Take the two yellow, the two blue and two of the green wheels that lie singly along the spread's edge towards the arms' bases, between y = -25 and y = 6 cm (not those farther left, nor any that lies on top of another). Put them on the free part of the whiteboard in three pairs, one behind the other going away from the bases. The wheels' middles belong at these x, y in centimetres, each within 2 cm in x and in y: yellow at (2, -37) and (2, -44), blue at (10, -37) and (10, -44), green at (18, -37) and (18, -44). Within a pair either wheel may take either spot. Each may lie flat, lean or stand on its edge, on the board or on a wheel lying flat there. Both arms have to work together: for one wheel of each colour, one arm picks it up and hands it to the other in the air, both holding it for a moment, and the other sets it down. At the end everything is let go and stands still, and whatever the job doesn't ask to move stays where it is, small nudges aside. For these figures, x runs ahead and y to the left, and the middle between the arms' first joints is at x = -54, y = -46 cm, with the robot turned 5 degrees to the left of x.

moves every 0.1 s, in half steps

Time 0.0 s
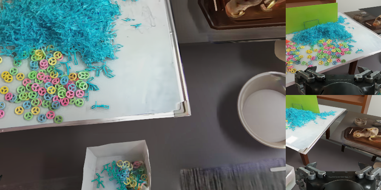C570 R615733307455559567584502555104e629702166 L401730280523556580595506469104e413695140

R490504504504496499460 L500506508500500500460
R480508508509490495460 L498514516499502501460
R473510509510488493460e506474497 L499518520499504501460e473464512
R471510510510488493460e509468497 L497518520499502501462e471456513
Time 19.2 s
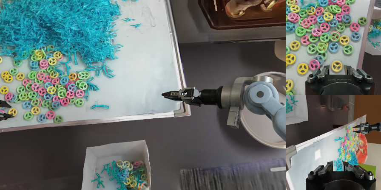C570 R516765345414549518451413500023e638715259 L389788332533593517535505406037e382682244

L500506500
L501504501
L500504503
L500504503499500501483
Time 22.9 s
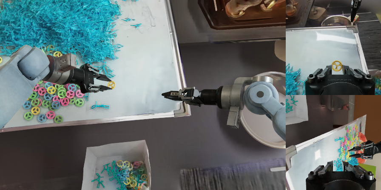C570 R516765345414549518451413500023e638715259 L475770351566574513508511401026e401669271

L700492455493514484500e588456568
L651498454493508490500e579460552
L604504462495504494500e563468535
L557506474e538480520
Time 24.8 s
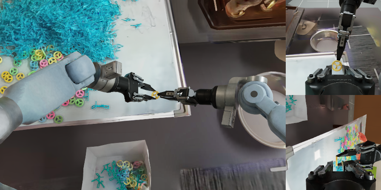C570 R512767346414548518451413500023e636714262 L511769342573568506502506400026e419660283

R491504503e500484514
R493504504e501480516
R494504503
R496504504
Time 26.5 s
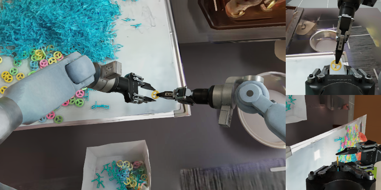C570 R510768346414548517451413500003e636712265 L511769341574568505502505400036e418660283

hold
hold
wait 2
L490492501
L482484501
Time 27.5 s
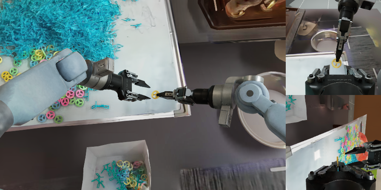C570 R510768346414548517451413500003e636712265 L506764342574567506502506400037e416657281

L493496498
L497502497
L497502497
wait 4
R496504507501504499498e499504499
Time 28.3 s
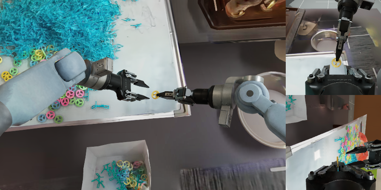C570 R510768347415549518450413500003e635713265 L506764342574567506502506400037e415656280

R487512524503512494498e491512503
R473520539500522492498e483524508
R466526546498532489498e474534510
R469532543493538487498e469540510
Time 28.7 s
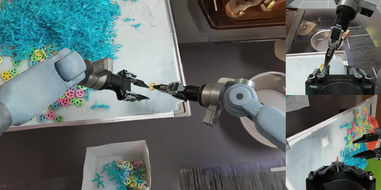C570 R508774357425556534444418511003e632717266 L506764342574567505502506400037e415656280

R474532530486540488498e466544510
R481534515481538488497e464542509
R487530498478534491497e467538506
R489524488480526494498e473530503
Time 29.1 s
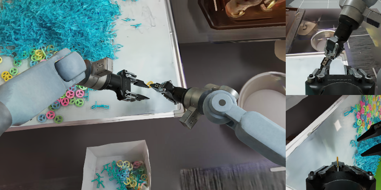C570 R506781360440567544444425535003e626725268 L506764342574567505502506400037e415656280

R491514487486516497497e483518502
R493502493494506500498e493508501
R497498497
hold
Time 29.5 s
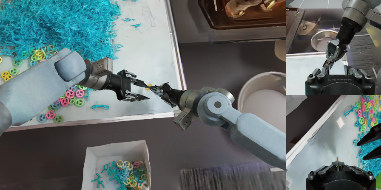C570 R506783359444570544445429544003e624727268 L506764342574568505502506400037e415656280

hold
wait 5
R499508501
R500518500
R501518499
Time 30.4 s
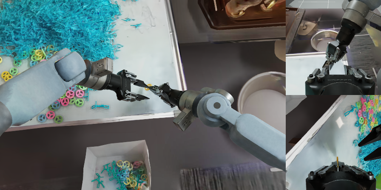C570 R506784359444570545446428544003e624728268 L506764342574568505502506400037e415656280

R501510499499498499514
R500502500500498500511
R500502500500500500509
hold
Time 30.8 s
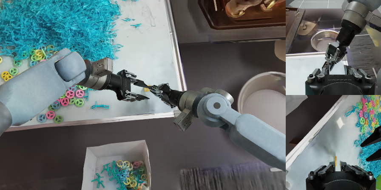C570 R505785359443570544445428543013e624728267 L506764342574568505502506400037e415656280

hold
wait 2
R507502496
R513502491
R514498489
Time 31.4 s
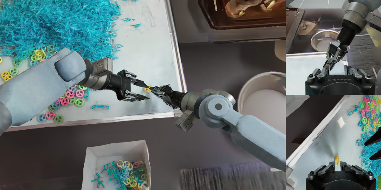C570 R508786358444570544445429544014e625727266 L506764342574568505502506400037e415656280

R506496492
R507486490500500500508
R512478486500500500508
R513472488501500501506
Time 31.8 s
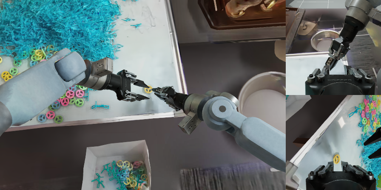C570 R509784356444571544445429544020e627726265 L506764342574568505502506400037e415656280

R513474488
R513476488
R507484493
R500492497
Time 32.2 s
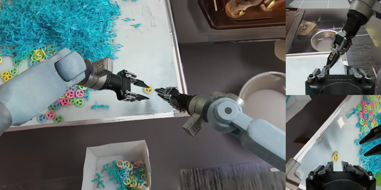C570 R512781354444570544445429543021e630723263 L506764342574568505502506400037e415656280

hold
hold
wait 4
L493502507499494501500e499498499
L468506522496480501500e495488491
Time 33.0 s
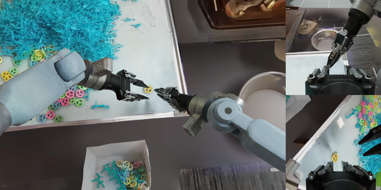C570 R512780354444570544445428543021e630723263 L504764343573568507506505400037e415656280

L432512542493460504500e486474483
L387522552490442512500e481464471
L347530550487430515500e477456464
L308536538484422518500e474452458
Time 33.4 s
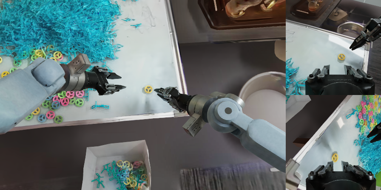C570 R512780354444570544445428543021e630723263 L480769354559575532548499413037e411649274

L272544514482416522500e475452452
L259544482479414525500e475452450
L263542446475420523500e476458451
L285536420475428520500e479464454
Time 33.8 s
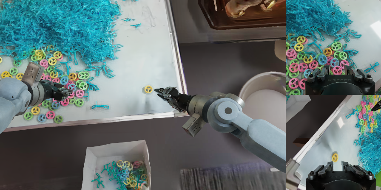C570 R512780354444570544445428543021e630723263 L433778350521588543590500456037e406640265

L319530409478438518500e483470458
L371520415483454514500e487478468
L425510444488474508500e492486480
L472504476496490504500e497494491
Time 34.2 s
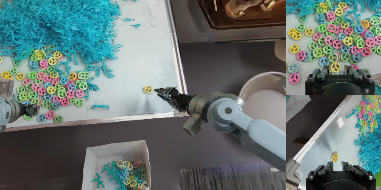C570 R512780354444570544445428543021e630723263 L410781336502593537598505482037e404636259

L494500497
hold
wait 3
L500504503
L500510503
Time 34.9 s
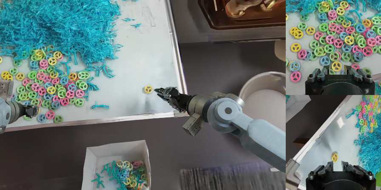C570 R512780354444570544445428543021e630723263 L410782336502593537598505483037e404637259

L500514500
L500514500
L500512500
L499510501
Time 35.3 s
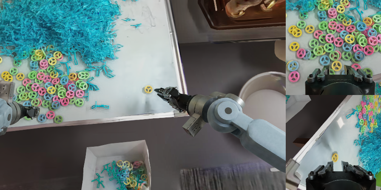C570 R512780354444570544445428543021e630723263 L410784336502593537598505483037e403638260

L500510503
L500510503
L500512500
L500510500
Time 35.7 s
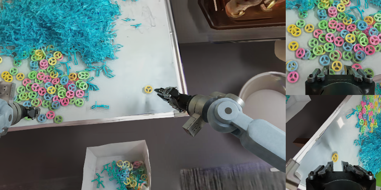C570 R512780354444570544445428543021e630723263 L410786336502593537598505483037e403639261

L500510500
L500510503
L500512503
L499508501
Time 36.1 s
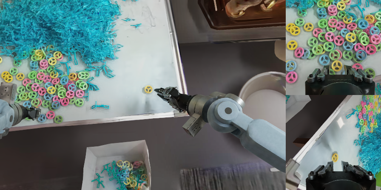C570 R512780354444570544445428543021e630723263 L410788336502593537598505483037e403641262

L500506500
L501506501
L500504500500500500482
L499502501500500500482
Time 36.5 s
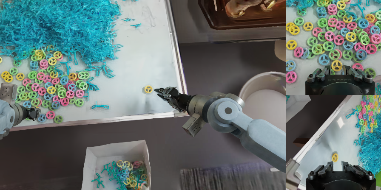C570 R512780354444570544445428543021e630723263 L410789336502593537598505483030e403641262

L499502501500500500488
L500502500500500500493
L501500501500500500493
L501500501500500500493
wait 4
L500488500
L500476500
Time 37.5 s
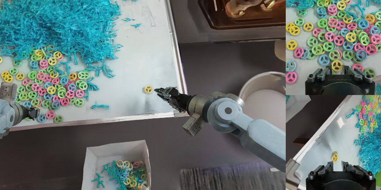C570 R512780354444570544445428543021e630723263 L410788336502593537598505483027e403641262

L500468500
L499468499
L500470497
L500470500
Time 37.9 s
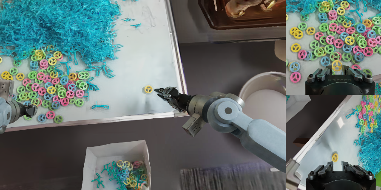C570 R512780354444570544445428543021e630723263 L410782336501593537598505483027e404637259

L501482499
L500494500
hold
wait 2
L526496516500510500490e512500513
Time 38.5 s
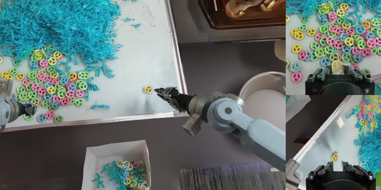C570 R512780354444570544445428543021e630723263 L410780336502593537598505483027e404636258

L599490561500534503490e542504548
L702486604501560504490e582512590
L795494610503576503490e612526611
L702500560500548500490e573522569
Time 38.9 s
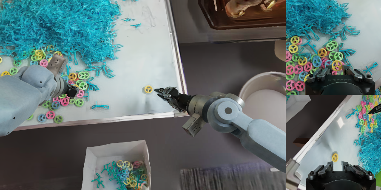C570 R512780354444570544445428543021e630723263 L450778352514593534584507446027e420638275

L711510529499546496490e573532563
L732514516499552496490e584540564
L732510499497546491490e580536556
L593504497500518497490e530518521
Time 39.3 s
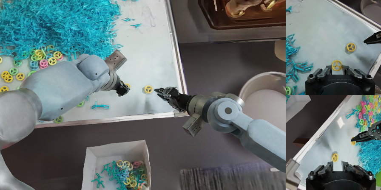C570 R512780354444570544445428543021e630723263 L488781353525593527565504424027e434644285

L514500503
L498498504
hold
hold
L499512501
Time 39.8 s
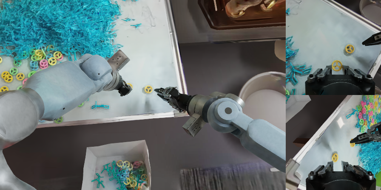C570 R512780354444570544445428543021e630723263 L489781354525593527564505423027e434645286

L499522501
L500528500
L499524501
L499522501e486526505
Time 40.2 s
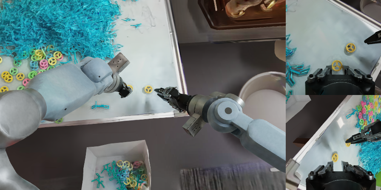C570 R512780354444570544445429543021e630723263 L489786354525593527564505423027e434648287

L497520500e484526504
L503510500
L501504501
L500504503
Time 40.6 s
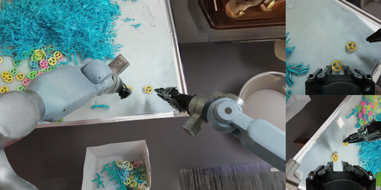C570 R512780354444570544445429543021e630723263 L489788354525593527564505423027e432651287

L501504501500500500514
L501502501500500500511
L500500503500500500508e493506498
hold
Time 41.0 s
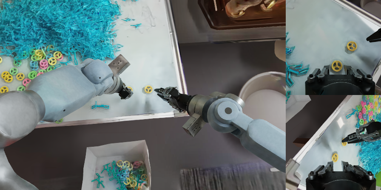C570 R512780354444570544445428543021e630723263 L489788354525593527564505423037e432652288

hold
hold
hold
L500488500
L500476500
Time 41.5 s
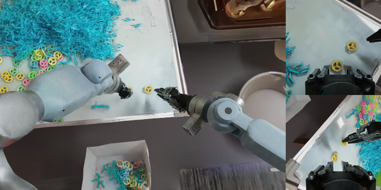C570 R512780354444570544445428543021e630723263 L489787354525593527564505423037e432651287

L500468500
L501466499
L503468497
L503480497
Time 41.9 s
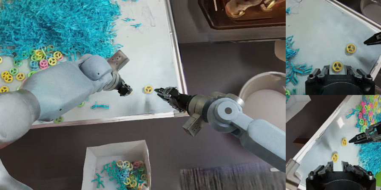C570 R512780354444570544445429543021e630723263 L489781354525593527564505423037e431647285

L503492497
hold
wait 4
R499498501503496500500e500496503
R493492507507490502500e505484509
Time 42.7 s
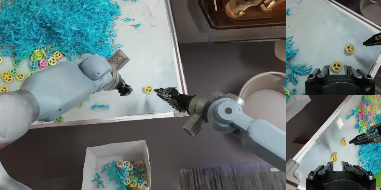C570 R511780354442569544445428541021e631722263 L489781354525593527564505423037e431647285

R490484512514480503500e511468517
R490476512521472505500e518454519
R496474504522466506500e521444519
R503474492517464509500e522436518
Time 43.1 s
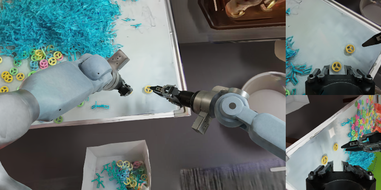C570 R507773354429559539443420518021e634713267 L489781354525593527564505423037e431647285

R518476484512464510500e522434512
R529476475508466512500e522436506
R539476472502472511500e521442502
R543478473500478508500e517450498
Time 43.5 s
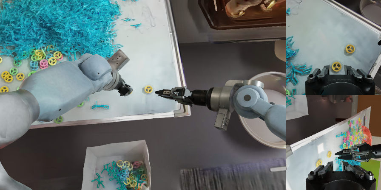C570 R512767347417551523448414502021e638701268 L489781354525593527564505423037e431647285

R539482480498484507500e513462496
R524488488497492506500e507478499
R514496498e503490500
R504500499
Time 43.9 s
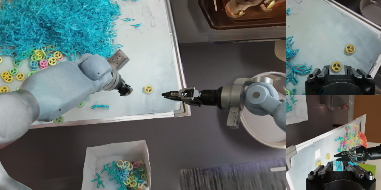C570 R516765345414548518451413500021e640697267 L489781354525593527564505423037e431647285

hold
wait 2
L476500506e493498496
L416496516506500500500e471488481
L331492521513502505500e442476461
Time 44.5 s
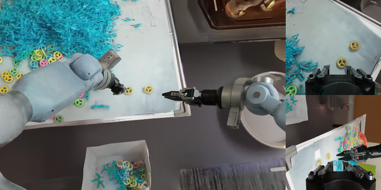C570 R516765345414548518451413500021e640697267 L479780356526592529563507423037e426645282

L271494495511506506500e421470442
L248498451504512504500e413472428
L254506404497514503500e415476421
L288512373491514503500e426484424
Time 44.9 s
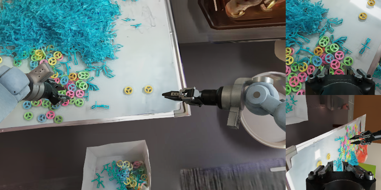C570 R516765345414548518451413500021e640697267 L432780343528592528554509417037e410641269

L340516370487512501500e443490436
L407512406490508498500e465496459
L462504462e488498484
L489500494
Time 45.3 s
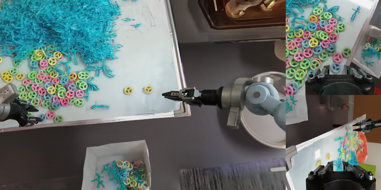C570 R516765345414548518451413500021e640697267 L416781328530593522550504414037e403640261

hold
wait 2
L497512500
L497524500
L499530499
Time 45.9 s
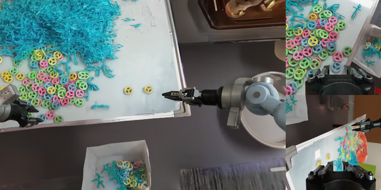C570 R516765345414548518451413500021e640697267 L415784328530593522550504414037e403641262

L501524501
L501518501
L500518503
L500514503
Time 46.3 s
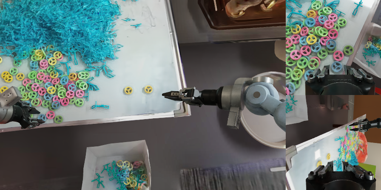C570 R516765345414548518451413500021e640697267 L415787328530593522550504414037e403644264

L500510500
L501504501
hold
L501502501501500501482
